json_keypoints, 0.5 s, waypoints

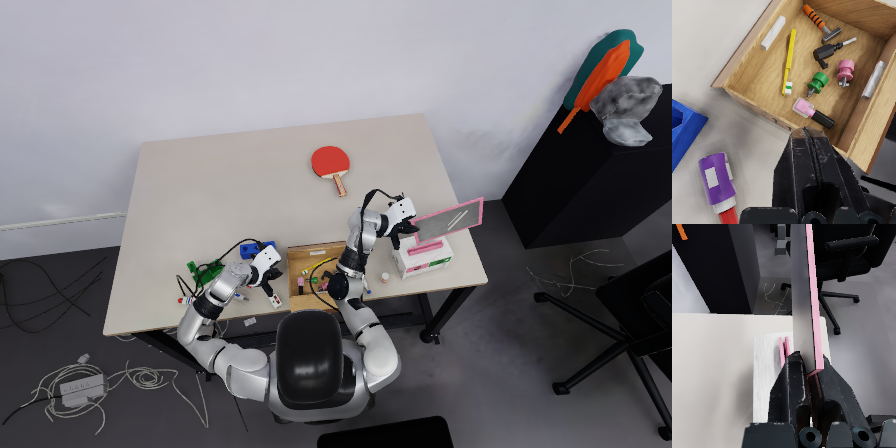R 349 -270 250, 12 -88 -46, -99 -13 0, 3. L 298 106 126, 37 -55 -75, -83 -56 0, 0. Camera -134 -40 1051, 54 -2 -84, -5 -100 -1
{"right": {"points": [334.9, -164.0, 304.8, 360.5, -268.0, 249.6, 337.7, -271.1, 249.5]}, "left": {"points": [253.7, 172.1, 215.8, 290.2, 100.3, 126.3, 306.7, 111.6, 126.2]}}

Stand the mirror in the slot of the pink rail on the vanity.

{"right": {"points": [328.0, -166.3, 313.8, 356.8, -252.6, 234.9, 337.2, -256.8, 234.8]}, "left": {"points": [254.7, 172.3, 216.3, 291.5, 100.9, 126.6, 307.9, 112.2, 126.6]}}
